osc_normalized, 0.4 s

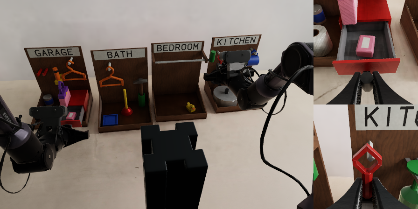R 555 -281 145, 98 8 -17, 8 -100 0, 11. L 382 234 52, 87 1 -50, 1 -100 0, 13. Camera -132 -8 579, 76 -5 -65, -7 -100 0

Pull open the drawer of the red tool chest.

[0.000, 0.000, 0.000, 0.000, 0.000, 0.000, 1.00, -0.001, 0.001, -0.001, 0.000, 0.001, -0.002, 0.39]
